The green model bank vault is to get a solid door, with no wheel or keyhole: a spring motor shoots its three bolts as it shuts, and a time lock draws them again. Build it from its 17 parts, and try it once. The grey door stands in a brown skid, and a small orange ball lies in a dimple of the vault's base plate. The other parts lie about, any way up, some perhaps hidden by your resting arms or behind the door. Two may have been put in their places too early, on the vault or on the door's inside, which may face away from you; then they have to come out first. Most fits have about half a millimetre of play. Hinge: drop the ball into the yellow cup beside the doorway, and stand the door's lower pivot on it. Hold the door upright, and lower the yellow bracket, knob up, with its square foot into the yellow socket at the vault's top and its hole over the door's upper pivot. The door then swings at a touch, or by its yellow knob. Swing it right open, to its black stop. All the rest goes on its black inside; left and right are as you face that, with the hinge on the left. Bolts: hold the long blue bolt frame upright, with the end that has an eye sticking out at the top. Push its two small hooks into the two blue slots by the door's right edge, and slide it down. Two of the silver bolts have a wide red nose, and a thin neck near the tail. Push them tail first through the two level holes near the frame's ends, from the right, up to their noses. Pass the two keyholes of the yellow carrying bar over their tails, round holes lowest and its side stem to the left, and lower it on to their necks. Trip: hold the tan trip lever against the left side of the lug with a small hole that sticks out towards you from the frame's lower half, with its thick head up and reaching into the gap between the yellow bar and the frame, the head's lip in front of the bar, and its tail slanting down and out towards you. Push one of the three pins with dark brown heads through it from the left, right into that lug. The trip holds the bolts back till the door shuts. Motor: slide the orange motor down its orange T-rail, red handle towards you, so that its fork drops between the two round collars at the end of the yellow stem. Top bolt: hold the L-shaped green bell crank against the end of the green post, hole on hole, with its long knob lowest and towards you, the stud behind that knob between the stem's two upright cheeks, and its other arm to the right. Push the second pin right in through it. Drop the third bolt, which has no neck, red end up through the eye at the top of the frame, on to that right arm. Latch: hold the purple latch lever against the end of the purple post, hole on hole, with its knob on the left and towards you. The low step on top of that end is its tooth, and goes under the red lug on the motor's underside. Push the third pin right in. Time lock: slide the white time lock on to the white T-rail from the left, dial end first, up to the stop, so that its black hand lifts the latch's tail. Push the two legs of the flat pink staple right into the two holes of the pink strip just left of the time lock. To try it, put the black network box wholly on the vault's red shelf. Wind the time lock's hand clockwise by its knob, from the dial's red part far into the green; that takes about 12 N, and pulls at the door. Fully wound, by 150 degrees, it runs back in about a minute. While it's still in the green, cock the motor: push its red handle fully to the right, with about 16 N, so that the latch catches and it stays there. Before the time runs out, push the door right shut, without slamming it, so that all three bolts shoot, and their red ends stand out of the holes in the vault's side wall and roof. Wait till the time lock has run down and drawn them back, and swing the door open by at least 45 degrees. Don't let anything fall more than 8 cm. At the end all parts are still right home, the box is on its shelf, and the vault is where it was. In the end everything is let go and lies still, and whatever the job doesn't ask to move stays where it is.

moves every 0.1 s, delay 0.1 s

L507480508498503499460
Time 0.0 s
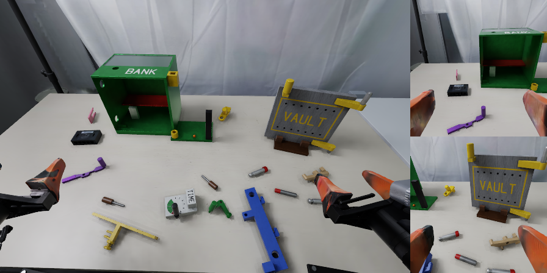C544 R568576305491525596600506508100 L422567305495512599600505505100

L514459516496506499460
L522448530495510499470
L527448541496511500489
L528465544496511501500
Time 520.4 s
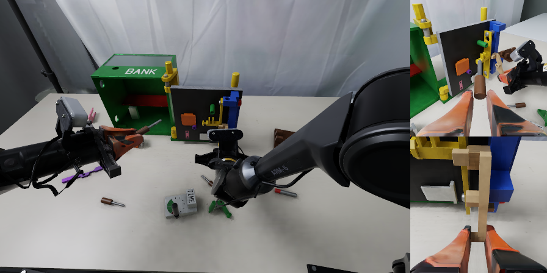C544 R516608350504552585600499495015 L464572328573527563565502424013

R500497506
R501498504
R501499502
hold
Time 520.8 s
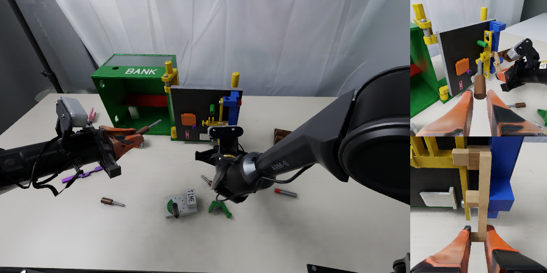C544 R516608351504552585600500496015 L464572328573527563565502424013

hold
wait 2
L506500508506505504490
L512501516511510508490
L515501523516513511490
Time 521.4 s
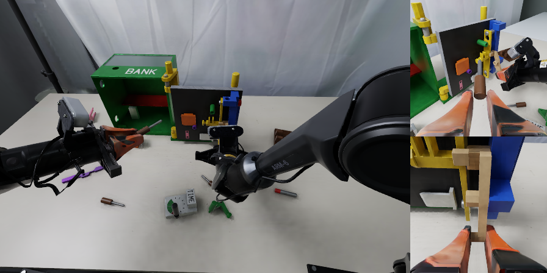C544 R516608351504552585600500496015 L465573330574527562564504423013

L518501524518515512490
L519503523519515512490
L520506522519515511490
L521509521519516511490
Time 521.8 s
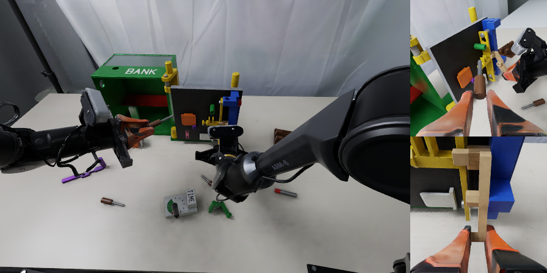C544 R516608352504552586600500496015 L470575339580526555548529417013

L521511520520516511490
L522513519520516510490
L523515518521515510490
L524517516521515509490
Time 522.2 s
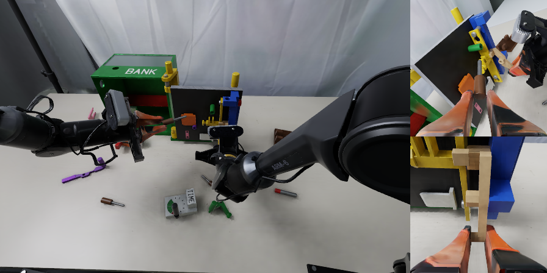C544 R516608352504552586600500496015 L476579346584525548532548418013

L524519515521515509490
L524521514521515508490
L524522513521515507490
L524523510521515506490
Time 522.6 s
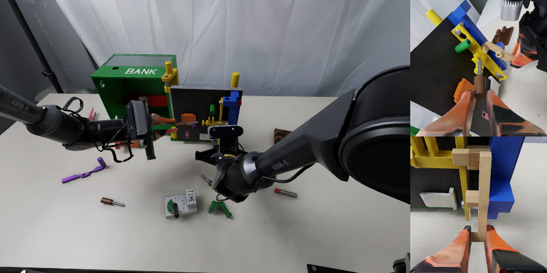C544 R516608352504552586600500496015 L484588353589523539513569429013

L522522507519514505490
L518518504515511504490
L518511501511508503490
L518505498508506501490
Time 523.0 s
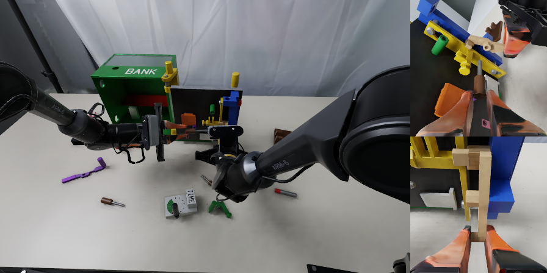C544 R516608352504552586600500496015 L489595356592522532501580441013

L518502498506505500490
L515500499505504500490
L512499500504503500490
L511498499502502500490
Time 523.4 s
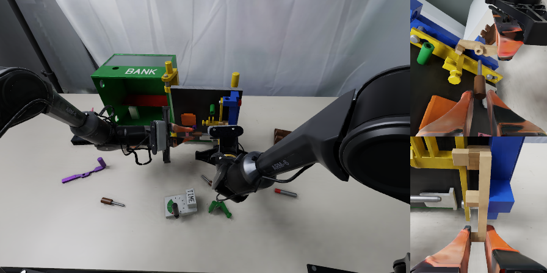C544 R516608352504552586600500496015 L493597356593522529498583445013

L511497499
L512497499
L510498500
L507499501
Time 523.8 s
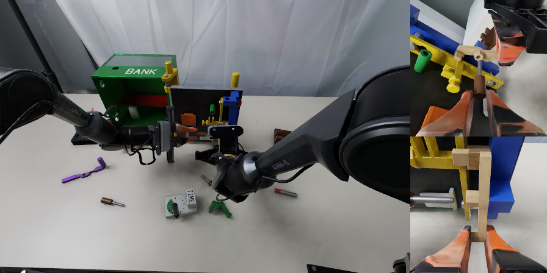C544 R516608352504552586600500496015 L496596355594521528498584445013

L504500501
L502500501
L502500501
L502501501
L502501501
L502500501
L502500501
L502500501
L502500501
L502500501
hold
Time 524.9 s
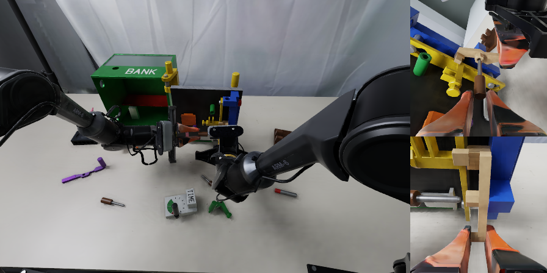C544 R516608352504552586600500496015 L497596355594521528498584446013

hold
hold
hold
hold
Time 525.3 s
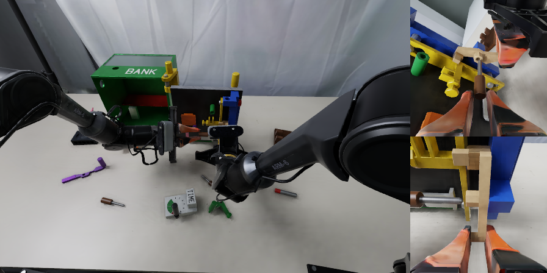C544 R516608352504552586600500496015 L497597355593522528497584445013

L502498501
L504498502
L505499501
L505499501
L503500500
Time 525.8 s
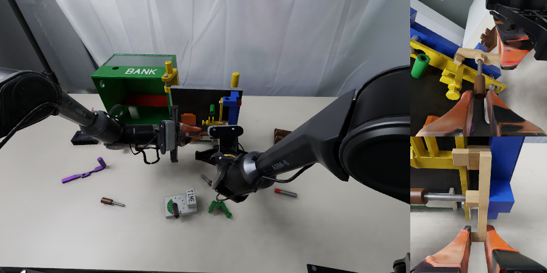C544 R516608352504552586600500496015 L499596356594522528497584445013

hold
hold
hold
L505499498500498501490
L509498496500496502490
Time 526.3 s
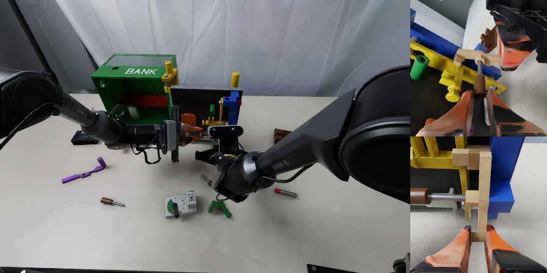C544 R516607352504552586600500496015 L499596356593522528497584445013

L512498495501497501490
L511498495
L507498496
L507498496
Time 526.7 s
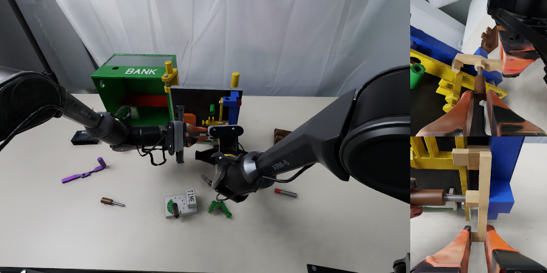C544 R516607352504552586600500496015 L503596355592523532498584445013

L508498496
L507498496
L509498496
L511497496
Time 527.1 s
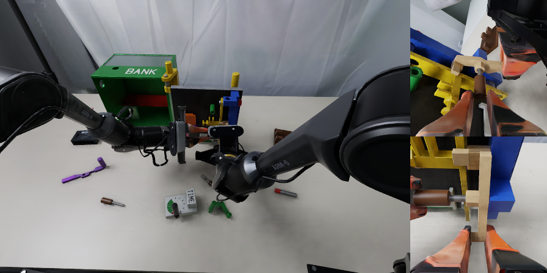C544 R516608351504552585600500496015 L504596355592523532498583445013

L511497496
L511497497
L511497497
L510497497
L510497497
L510497496
L510497496
L510497497
L510497496
L510497496
L510497496502503499490
L510497496501503499490
L510497497
L510497497
L510497496
L510497496
L510497496
L510497496
L504498498501499501490
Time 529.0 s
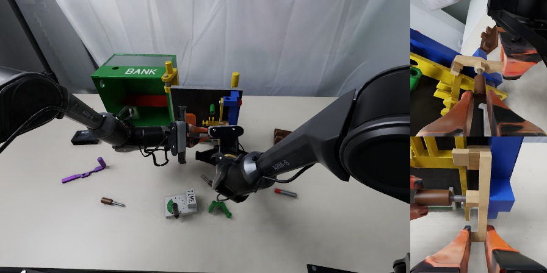C544 R517608351504552585600500496015 L504596355592524532498583445013

L498498500501497502490
L495499501501496503490
L496499501501497503490
L497500501
L498500501
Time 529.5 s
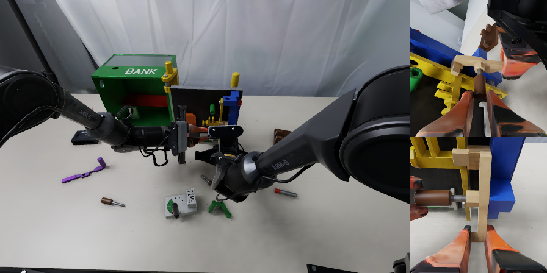C544 R516607352503552585600500496015 L504596355590526534497584445013

L498500501
L501500500
L503501499
L506501499
L508500499
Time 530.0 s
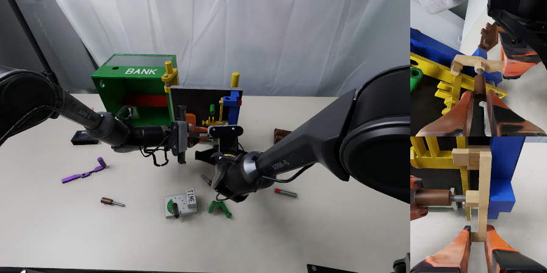C544 R516608351503552585600500496015 L504596355590526535497583445013

L510498497501501500490
L511497496501502499490
L511496495
L511497495
L511497496
L511496496
L511496496
L510497496
L511497495
L511496495
L510496496
L510496496
L510496495
L510496495
L510496496
L510496496501502499490
L510496495501502499490
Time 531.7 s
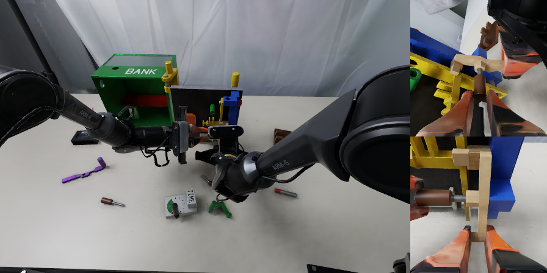C544 R516608351504552585600500496015 L504596355590526536497583445013

L510496495501502499490
R500500500500500500514 L510496496501502499490
R500500500500500500509 L510496496501502499490
R500500500500500500506 L510496496501502499490
L505496498
L502497499
